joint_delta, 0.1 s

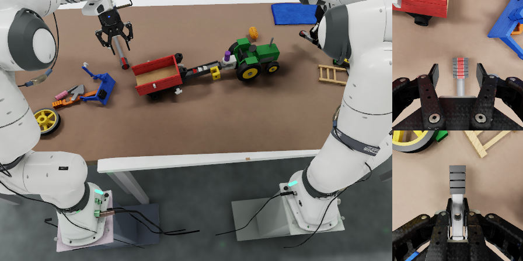R joints 27 22 -41 -109 9 120 123, 578 -541 72, -12 -10 -99, -65 76 1, 17. L joints -9 22 -10 -97 -7 101 153, 550 274 91, -36 -12 -93, -31 95 -1, 58. Camera -235 17 914, 44 -3 -90, -6 -100 0

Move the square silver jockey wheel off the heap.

R485546509536527496525483 L500500500500500500500501
